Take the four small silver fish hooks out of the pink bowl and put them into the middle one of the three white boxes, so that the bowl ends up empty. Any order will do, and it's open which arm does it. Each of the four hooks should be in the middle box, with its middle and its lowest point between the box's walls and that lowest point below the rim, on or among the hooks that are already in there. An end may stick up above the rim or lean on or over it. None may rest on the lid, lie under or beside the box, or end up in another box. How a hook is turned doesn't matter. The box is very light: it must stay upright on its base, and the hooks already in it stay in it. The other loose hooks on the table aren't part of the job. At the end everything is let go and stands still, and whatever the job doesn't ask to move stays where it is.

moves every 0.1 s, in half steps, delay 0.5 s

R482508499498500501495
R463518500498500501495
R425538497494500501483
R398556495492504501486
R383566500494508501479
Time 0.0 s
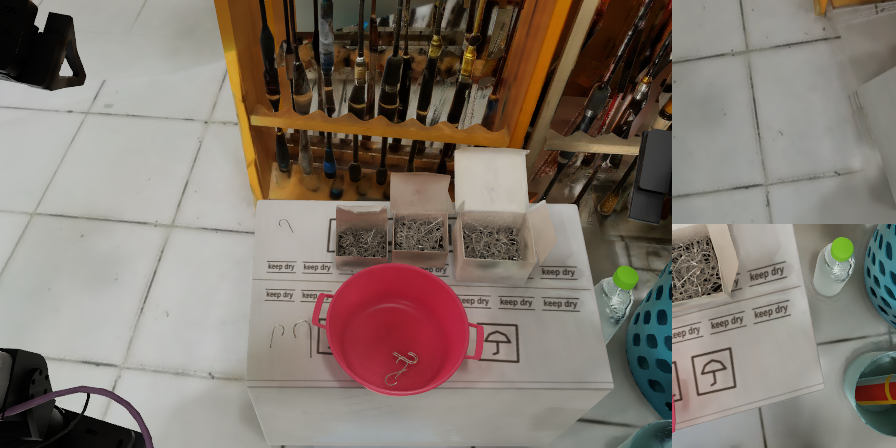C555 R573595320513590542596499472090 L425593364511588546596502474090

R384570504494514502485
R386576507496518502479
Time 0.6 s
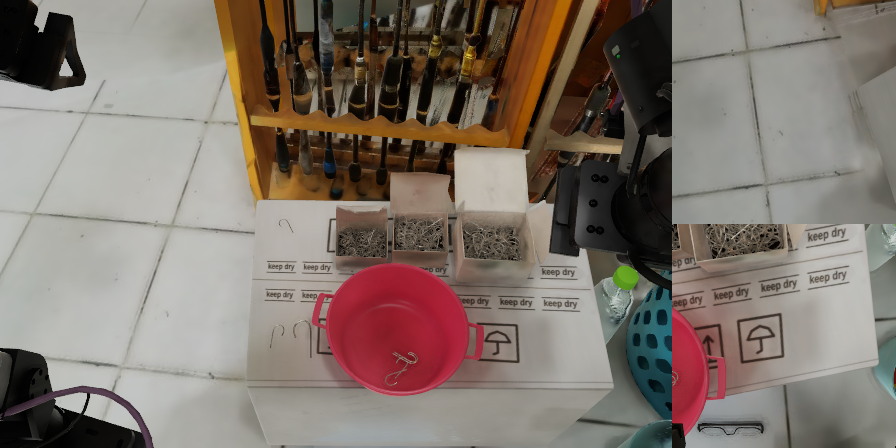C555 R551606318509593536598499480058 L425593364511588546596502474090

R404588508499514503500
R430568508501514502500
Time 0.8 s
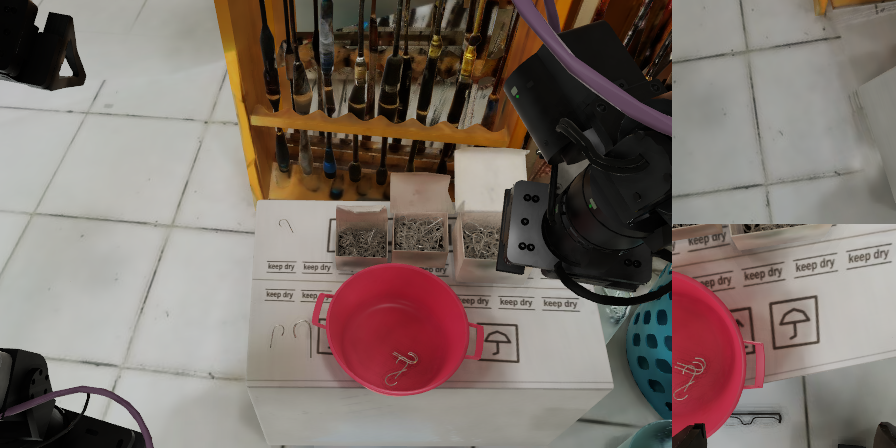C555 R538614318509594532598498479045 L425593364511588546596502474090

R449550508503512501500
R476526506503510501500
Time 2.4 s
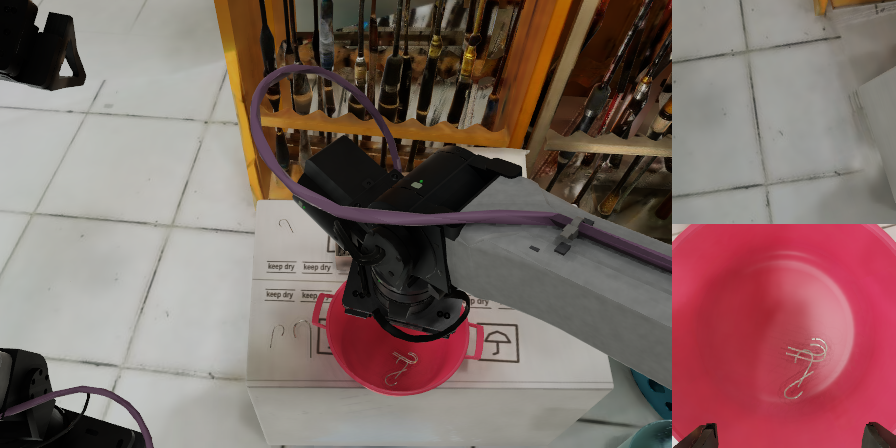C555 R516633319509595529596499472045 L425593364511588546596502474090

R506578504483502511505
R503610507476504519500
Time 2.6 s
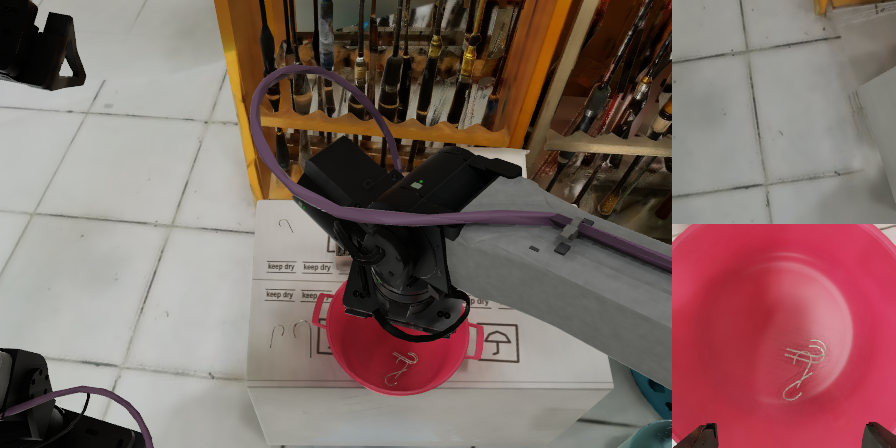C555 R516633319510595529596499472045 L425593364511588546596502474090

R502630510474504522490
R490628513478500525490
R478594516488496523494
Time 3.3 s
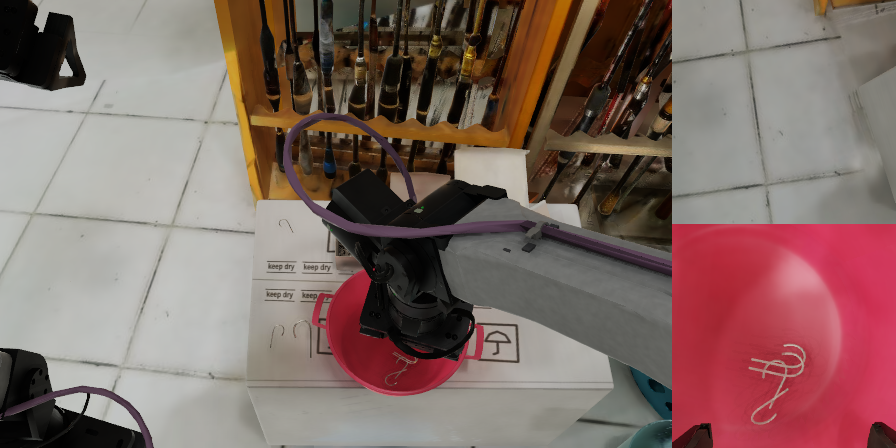C555 R521654317509599515594497467043 L425593364511588546596502474090

R493512503496496506500
R494508502496498506500
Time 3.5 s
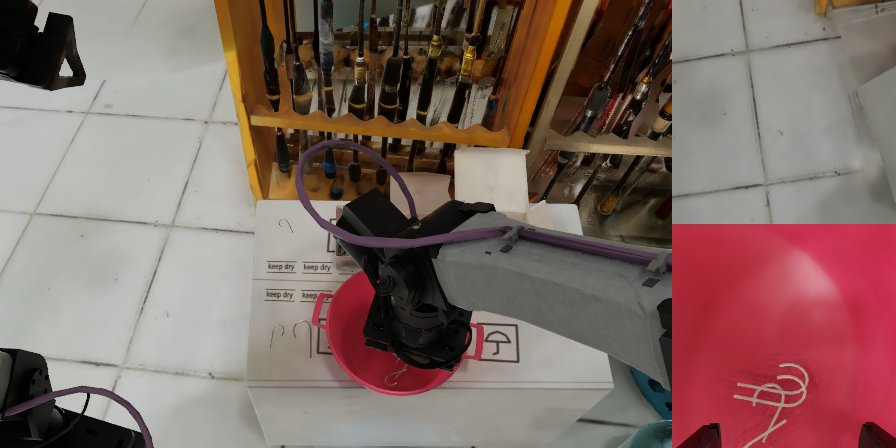C555 R521660318505599512594499467043 L425593364511588546596502474090

R496506500496498506500
R497506499495498504500
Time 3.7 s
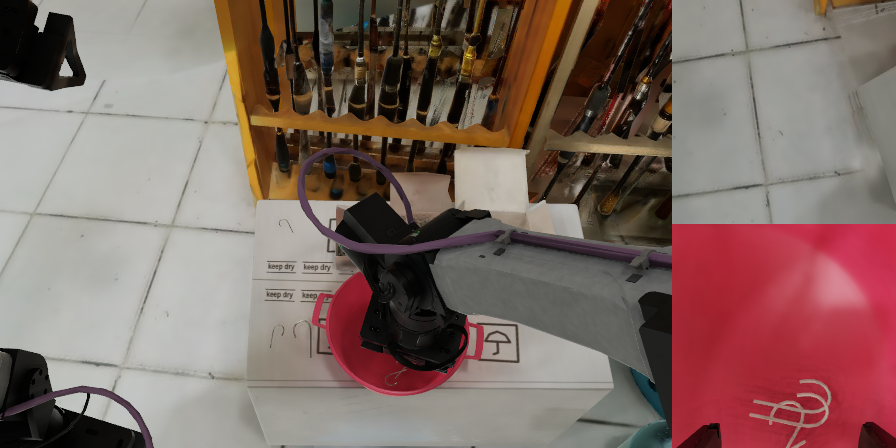C555 R519661319503599514595501468043 L425593364511588546596502474090

R497506499495498504500
R497506499495498504500
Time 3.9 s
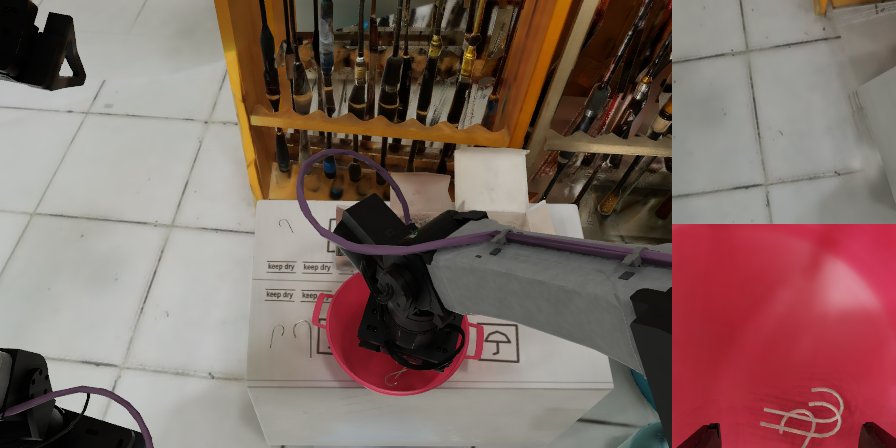C555 R519662319503599514595502468043 L425593364511588546596502474090

R497504499
hold
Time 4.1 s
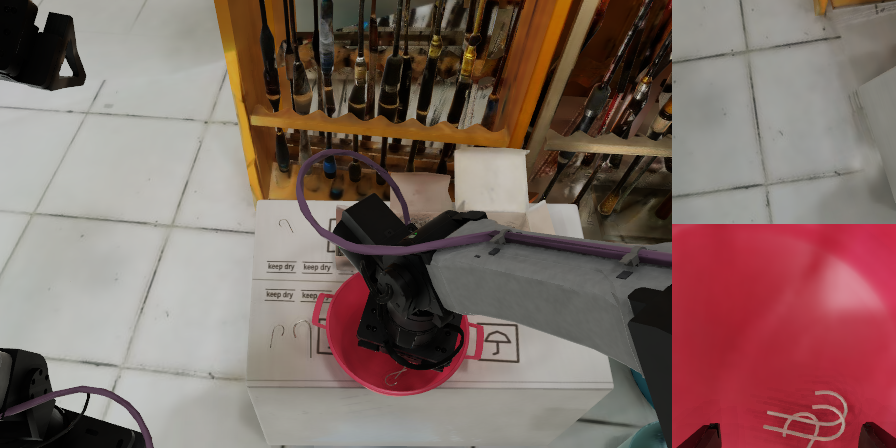C555 R519662319502599514595502468043 L425593364511588546596502474090

hold
hold
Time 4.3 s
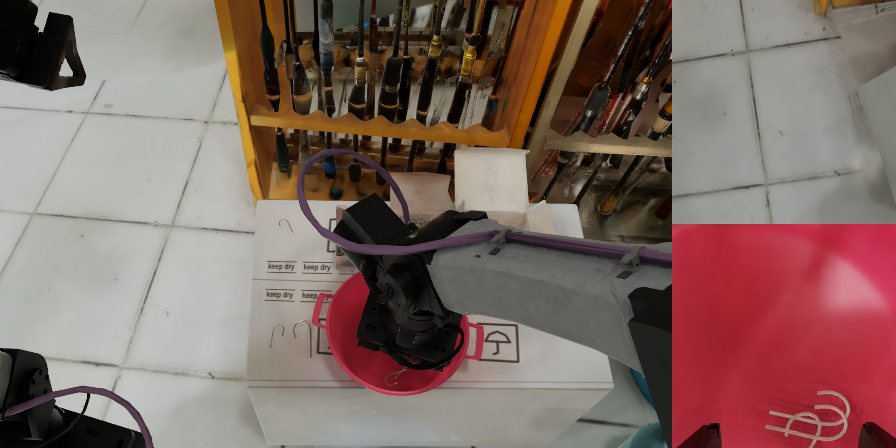C555 R519662319502599513595503468043 L425593364511588546596502474090

hold
hold
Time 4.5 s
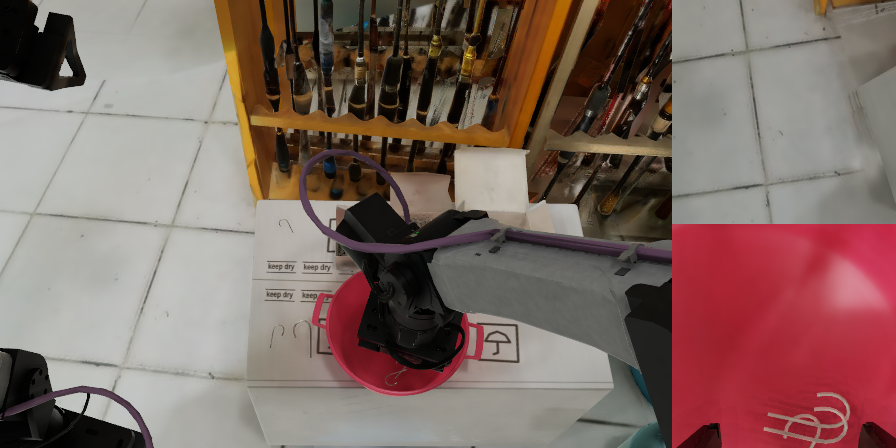C555 R519663319501599512595503469043 L425593364511588546596502474090

R504508498498500496500
R507518495496500495500
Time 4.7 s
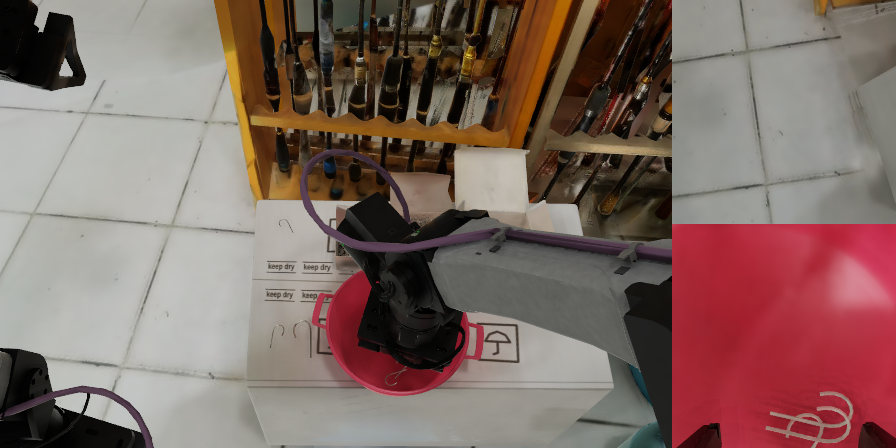C555 R518663319500599512595504469043 L425593364511588546596502474090

R508524494493500494500
R508524494493500494500
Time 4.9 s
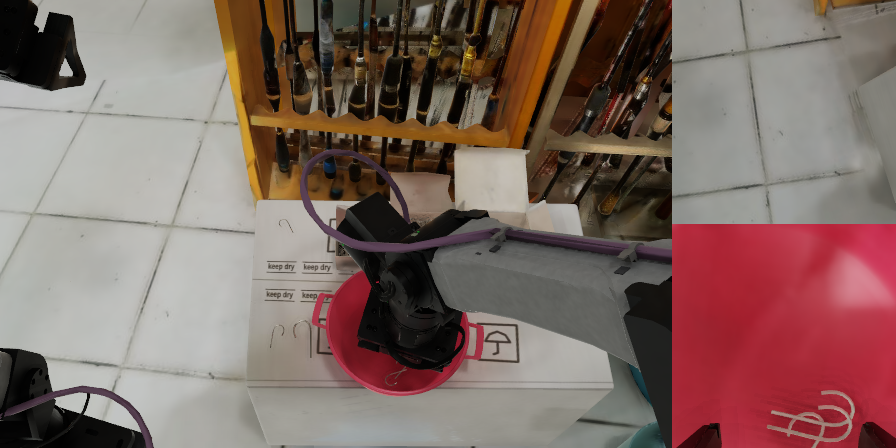C555 R518663319500599511595504469043 L425593364511588546596502474090

R508520494495500493500
R507514495496500495500
R505510496
R505510496
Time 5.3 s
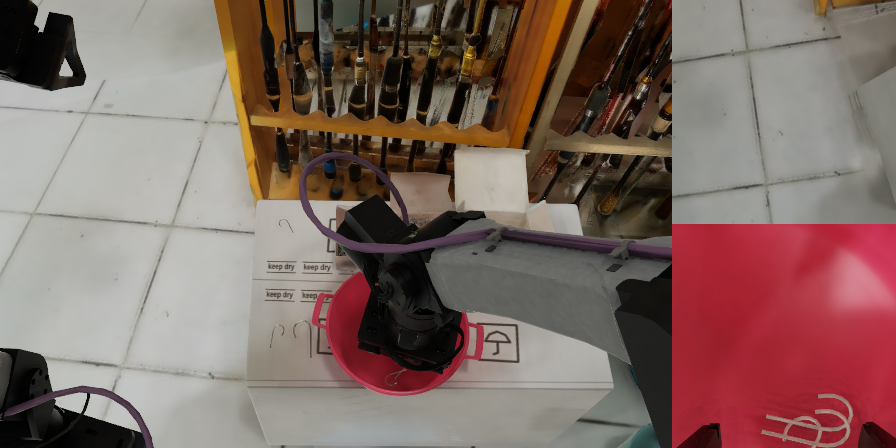C555 R519665318501600509595502469043 L425593364511588546596502474090

R505510496
R505510496
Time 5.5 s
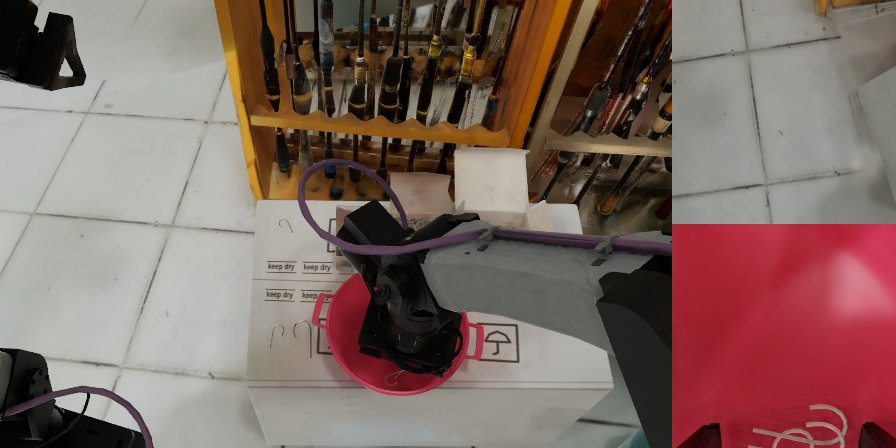C555 R519667318503600507595500469043 L425593364511588546596502474090

R505512496496500495478
R505512496496500495478
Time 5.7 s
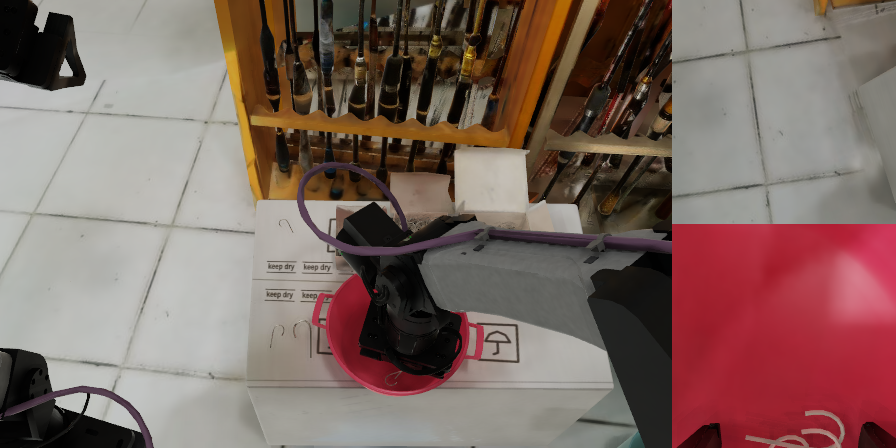C555 R519667318503600507595499469043 L425593364511588546596502474090

R507512495496500495488
R508512492496500495493
R505502496499500498493
R504494498502500499493
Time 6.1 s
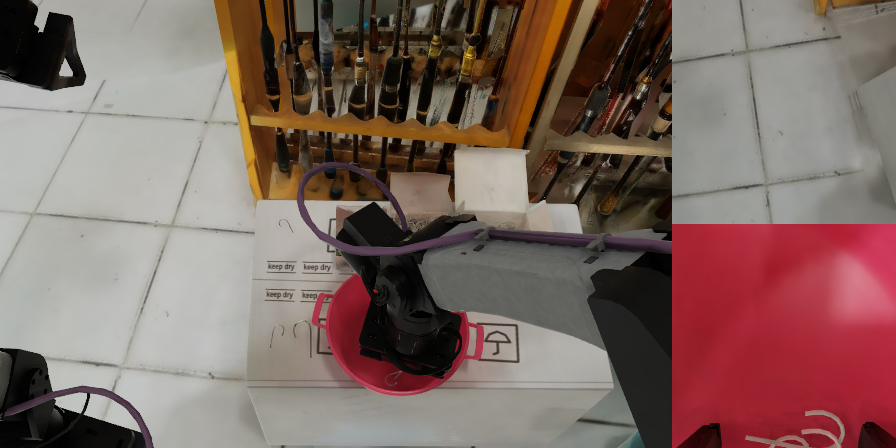C555 R519667318503600507595500469033 L425593364511588546596502474090

R502476499
R502460499
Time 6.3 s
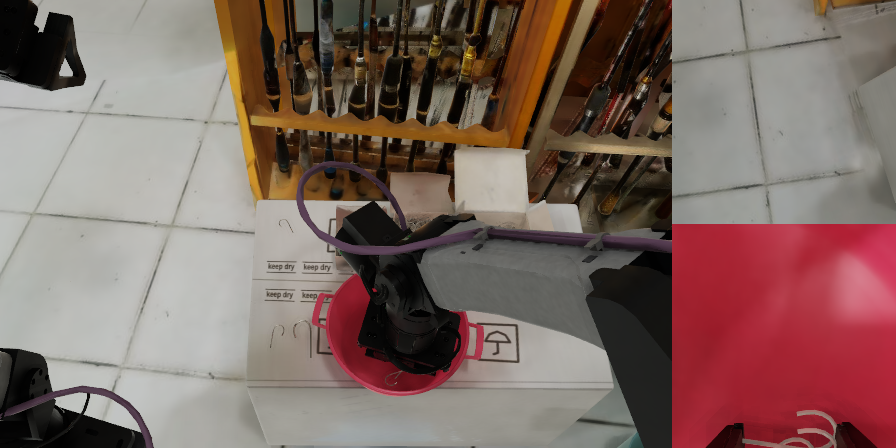C555 R519667318503600507595500469028 L425593364511588546596502474090

R501422502
R498386505
R495378509
R498392505505500502490
R506430493
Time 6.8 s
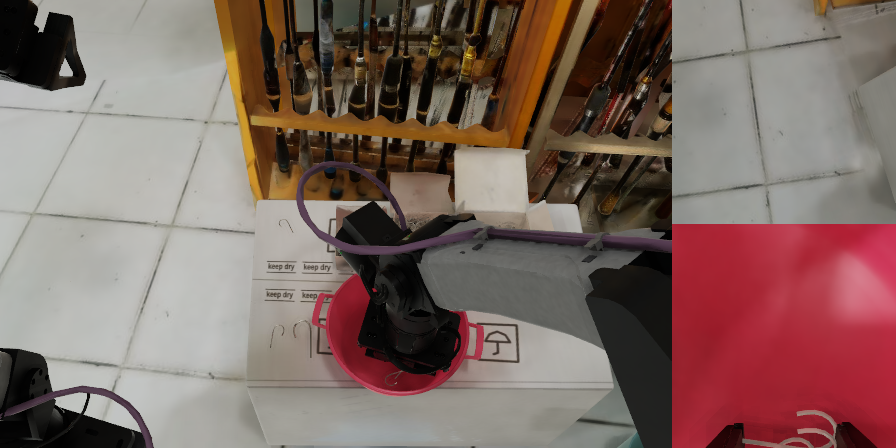C555 R519667318503600507595499469028 L425593364511588546596502474090

R509458490
R506468493
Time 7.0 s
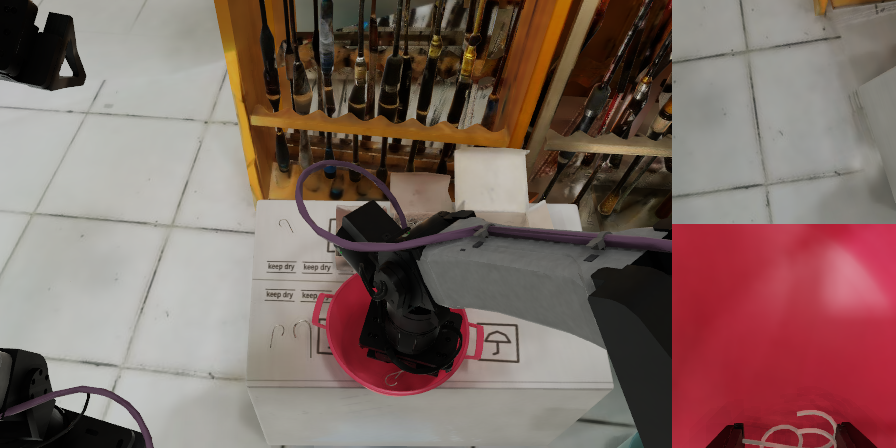C555 R519663317504600505595498469028 L425593364511588546596502474090

R502468499
R498468505505500502490
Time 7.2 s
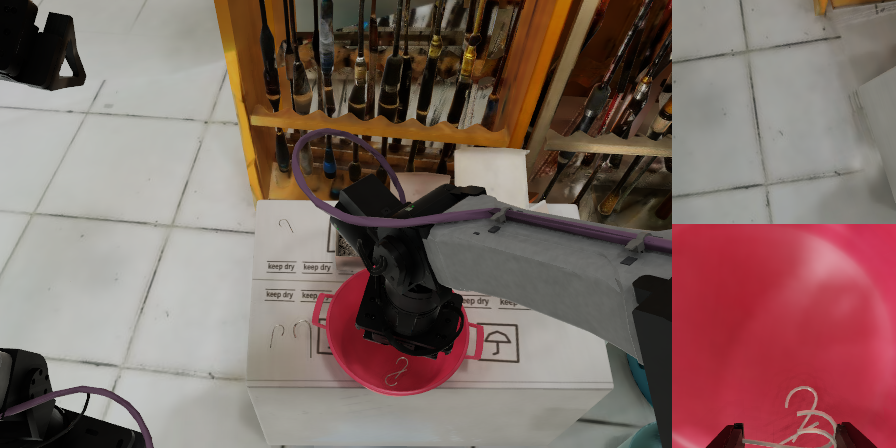C555 R518655319502600508595501469028 L425593364511588546596502474090

R498468505507500501490
R497470508508500503490
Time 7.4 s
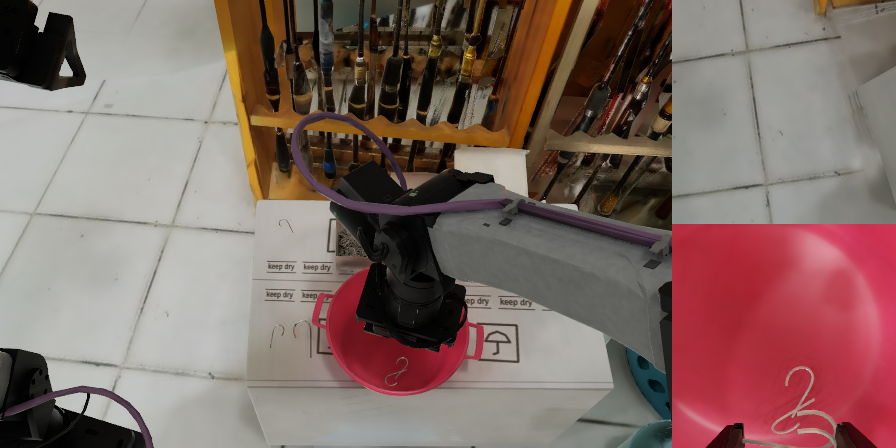C555 R519654318504600506595498469028 L425593364511588546596502474090

R496476506507500501490
R500488504
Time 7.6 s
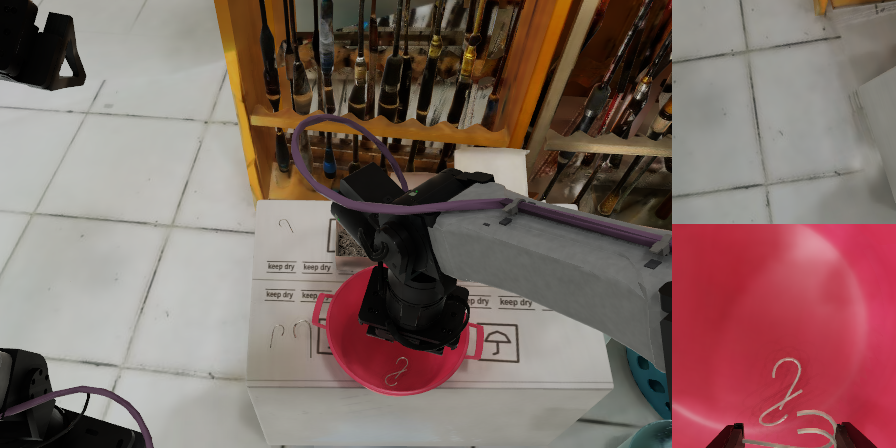C555 R519654318505600505595497469028 L425593364511588546596502474090

hold
hold
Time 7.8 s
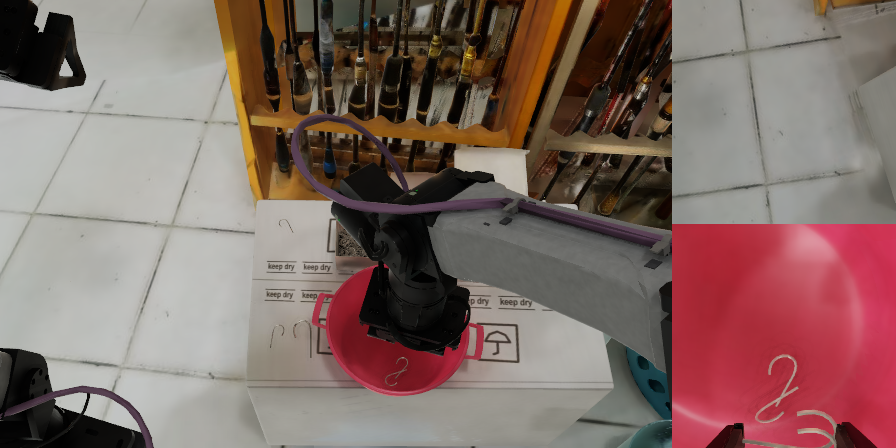C555 R519652318504600505595498469028 L425593364511588546596502474090

hold
hold
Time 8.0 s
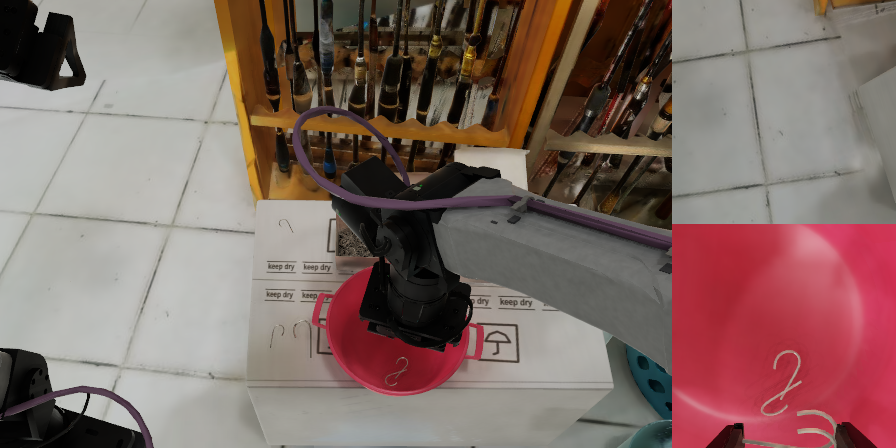C555 R519650318503600507595499469028 L425593364511588546596502474090

hold
R501488506502498499490
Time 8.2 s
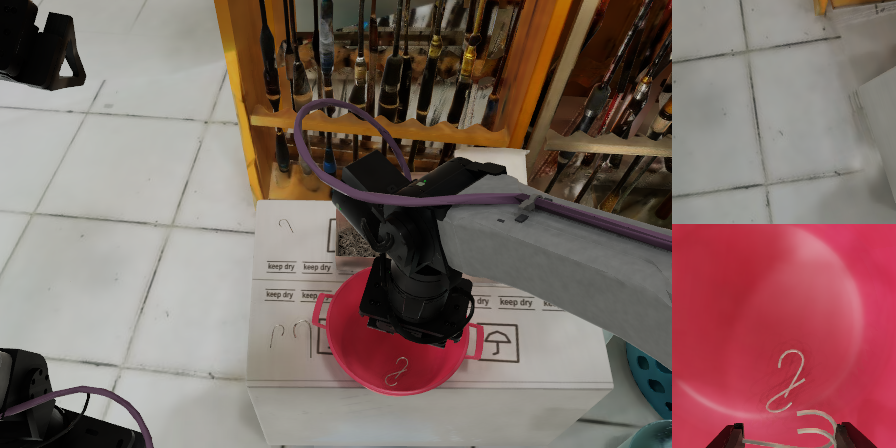C555 R519649318503600508595499469028 L425593364511588546596502474090

R501472513504494498490
R508456549508486499490
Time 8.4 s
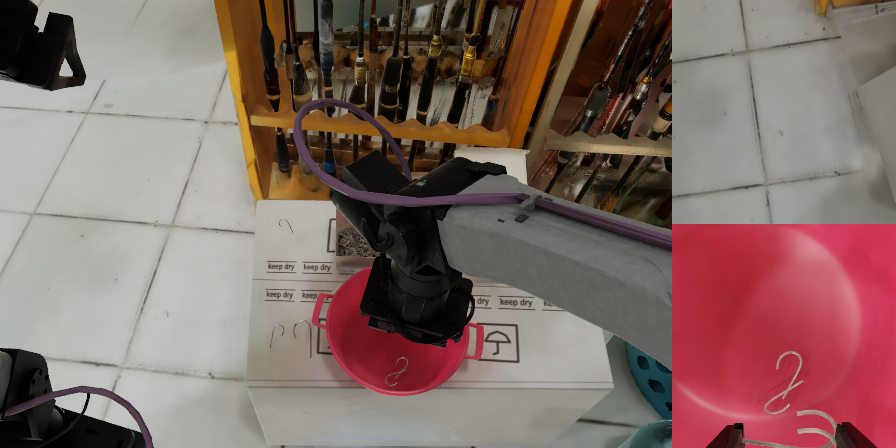C555 R519649319504600508595499469028 L425593364511588546596502474090

R514448583514480498490
R523464612516474496490
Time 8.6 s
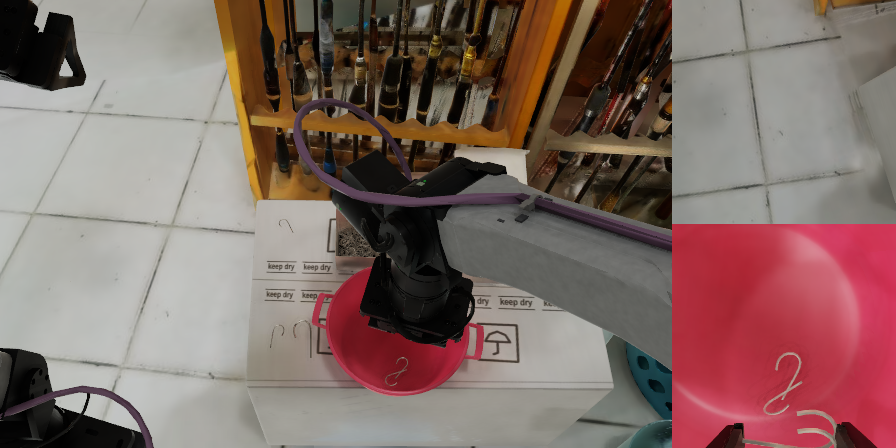C555 R519649319504600508595499469028 L425593364511588546596502474090

R530494622514472492490
R528534618511468489490
R524554618513466490490
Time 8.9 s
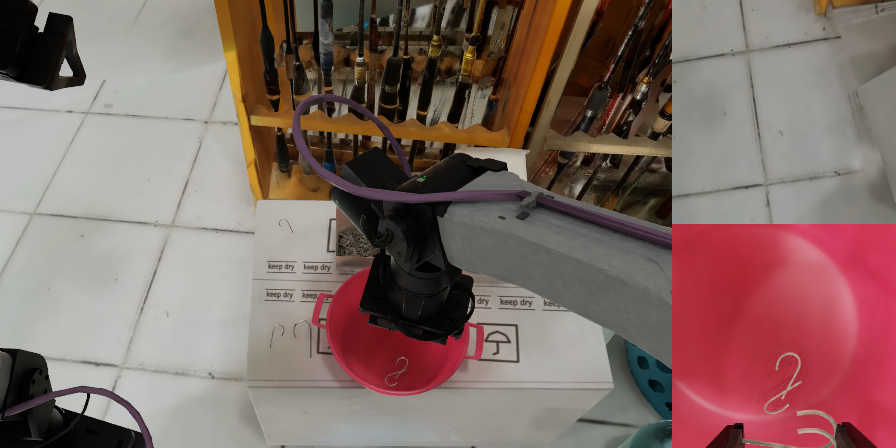C555 R519646320504599510596499471028 L425593364511588546596502474090

R514572609510472493490
R506582602509480496490
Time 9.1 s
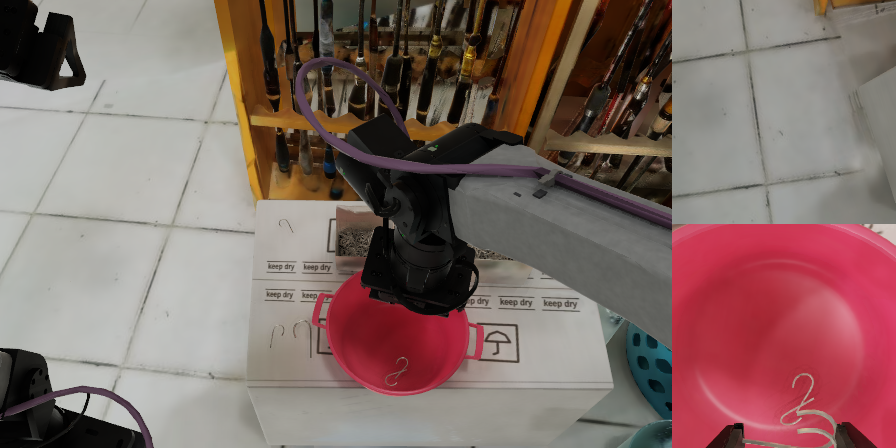C555 R520639330502599517597503474028 L425593364511588546596502474090

R499576574506486499490
R496566547505490502490
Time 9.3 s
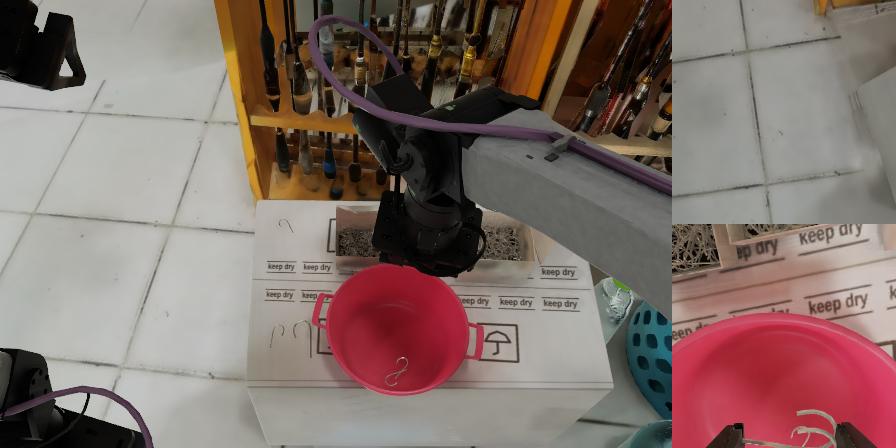C555 R523640339503598520598501479028 L425593364511588546596502474090

R495538528505492502490
R494526518505494502490
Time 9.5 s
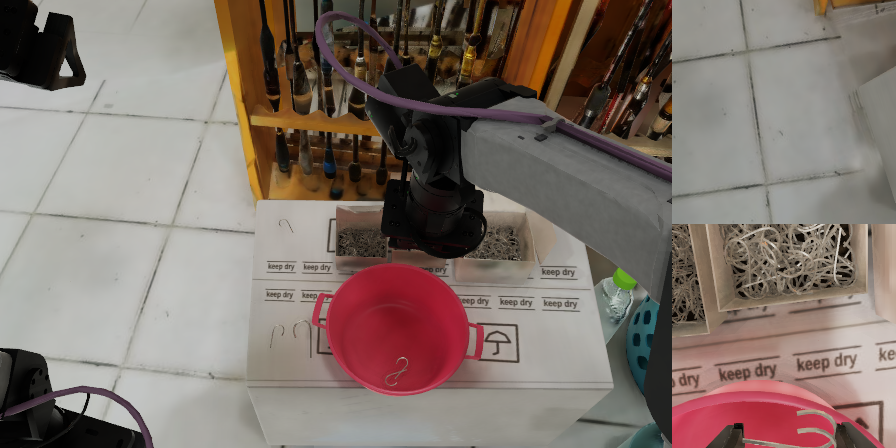C555 R526646348504598522599499487028 L425593364511588546596502474090

R497526508501496502504
R499528503
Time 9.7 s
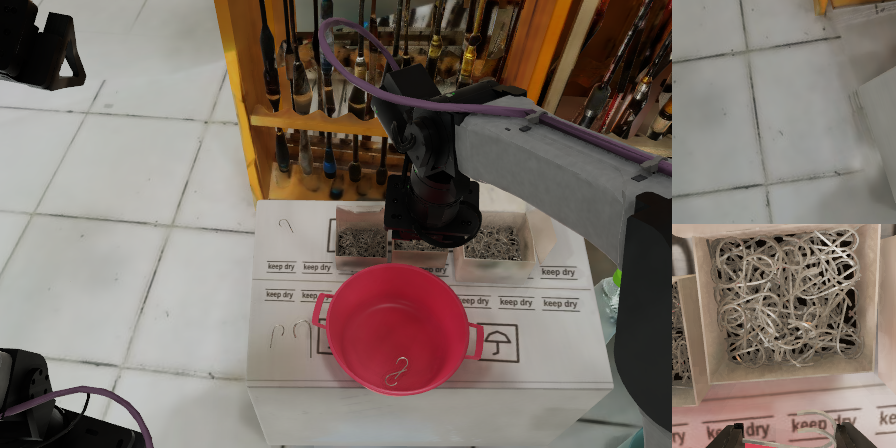C555 R526652353505597522599498489028 L425593364511588546596502474090

R501526502497498499490
R502528499
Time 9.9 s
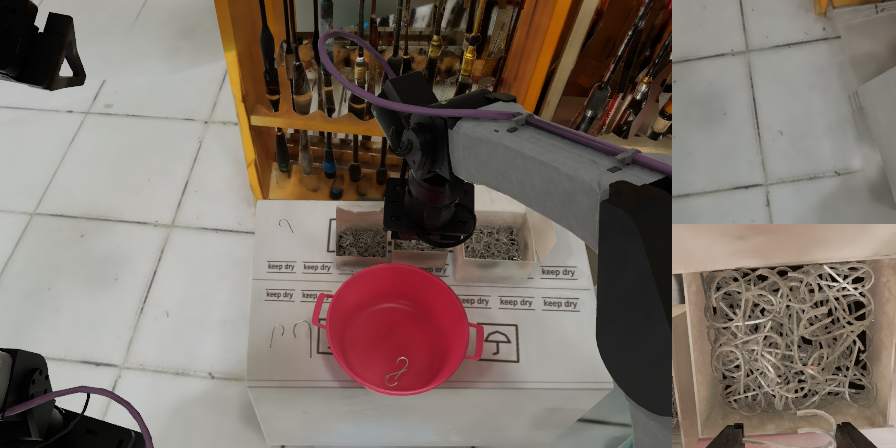C555 R526653354504597524600499490028 L425593364511588546596502474090

R502526499
R502520499
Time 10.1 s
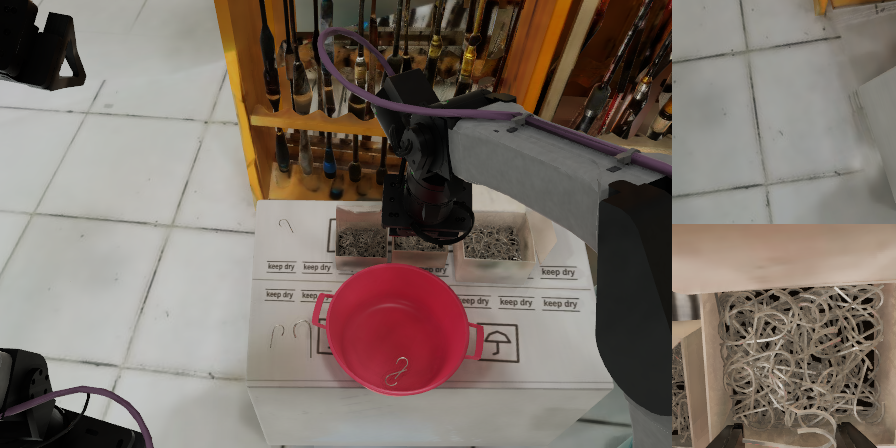C555 R525653355503597526600499491028 L425593364511588546596502474090

R500510500
hold
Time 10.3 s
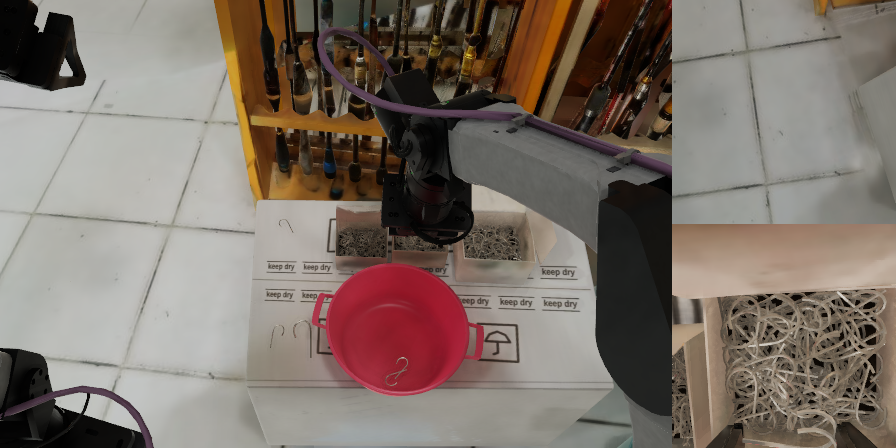C555 R525653356503597526600499491028 L425593364511588546596502474090

hold
hold
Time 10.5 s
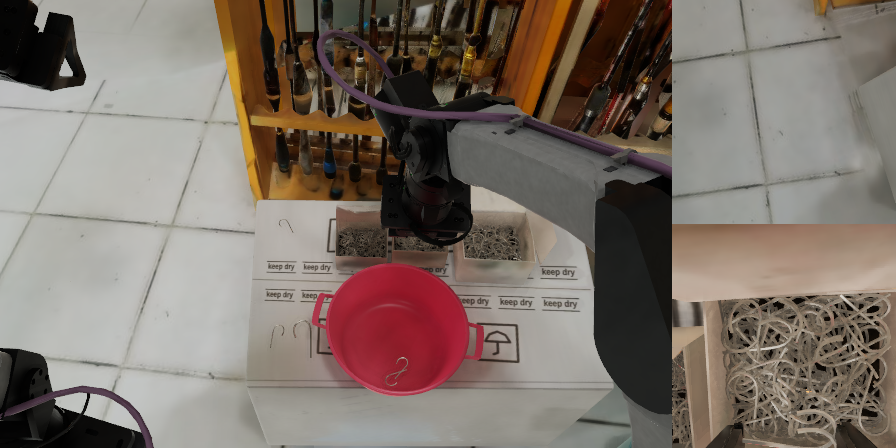C555 R525655355503597525600499492028 L425593364511588546596502474090

hold
hold
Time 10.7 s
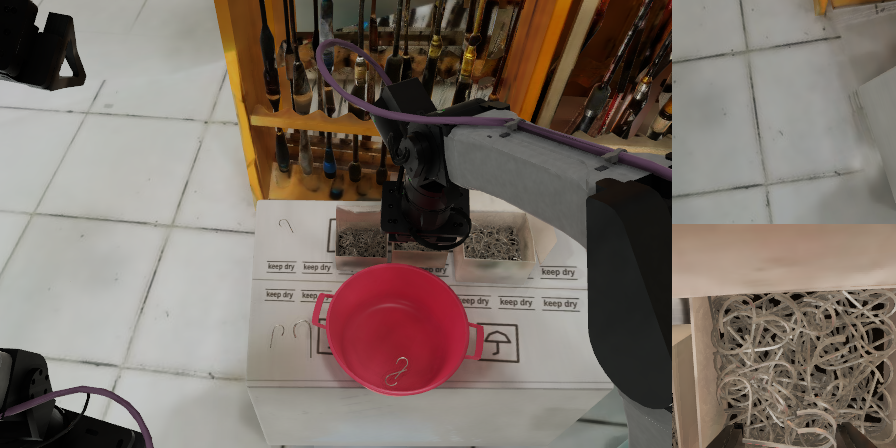C555 R526656355504597524600498492028 L425593364511588546596502474090

R502498499498500501517
R502500499498500501517
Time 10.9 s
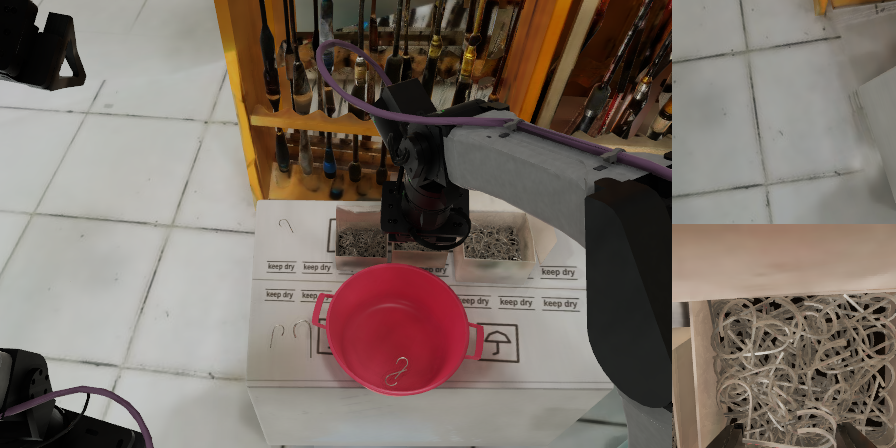C555 R526656356504597525600498492028 L425593364511588546596502474090

R499500498498500501513
R499498498
R497482493
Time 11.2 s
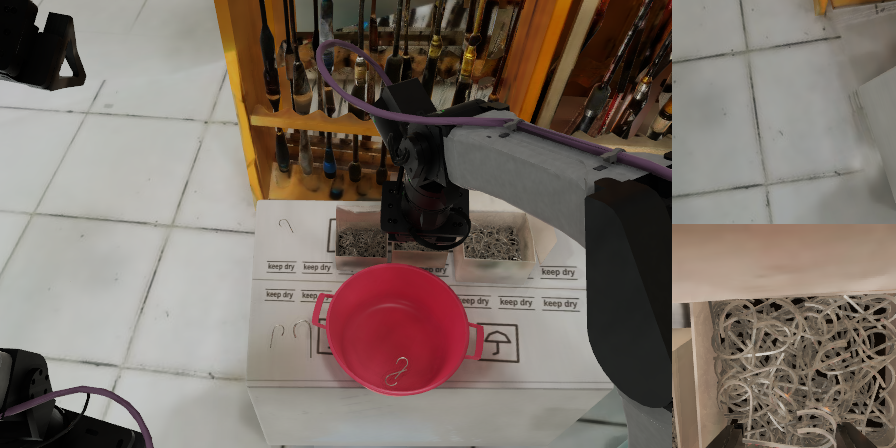C555 R526656356504597525600498492028 L425593364511588546596502474090

R496464491
R486438462494494502500
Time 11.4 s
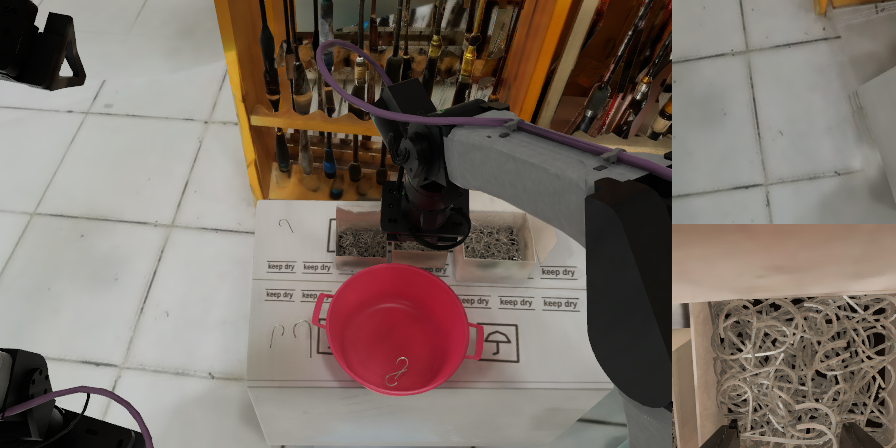C555 R526656356504597525600498492043 L425593364511588546596502474090

R476410438493490503500
R468408405485482506500
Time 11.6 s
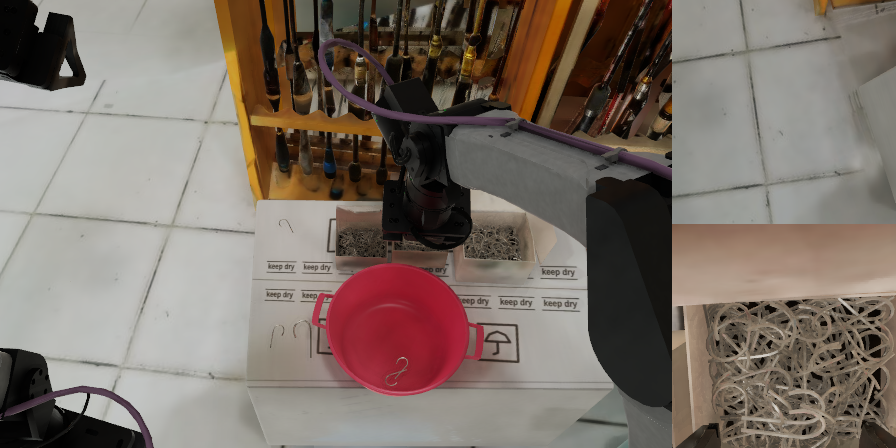C555 R526656356504597524600498491043 L425593364511588546596502474090

R459414383480474509500
R458450366470470506500
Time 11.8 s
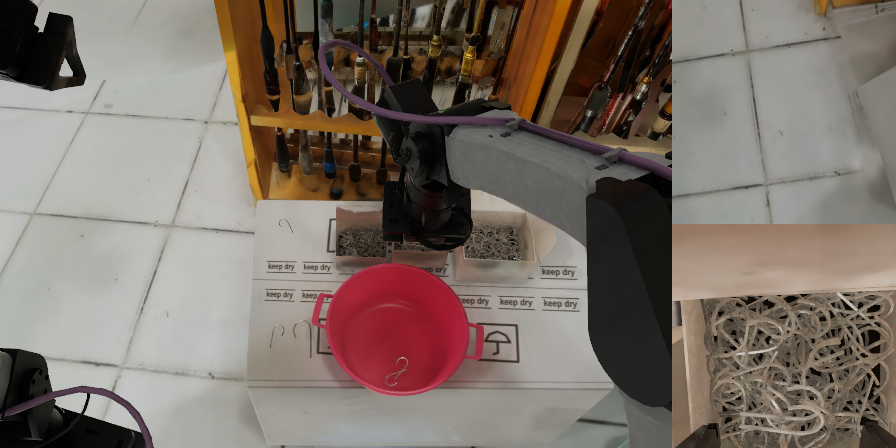C555 R526656354504597523600498492043 L425593364511588546596502474090

R466488354462468503500
R469524355461468499500
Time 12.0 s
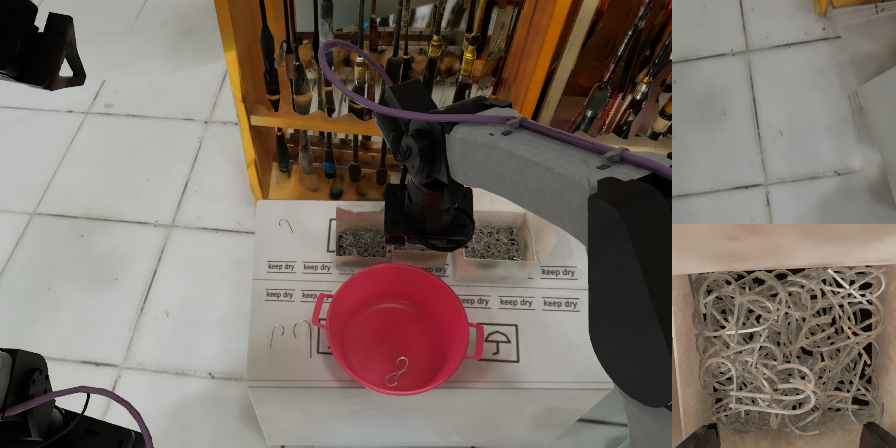C555 R527654351505598519600497492043 L425593364511588546596502474090

R472538362461468499500
R474554392472474501500
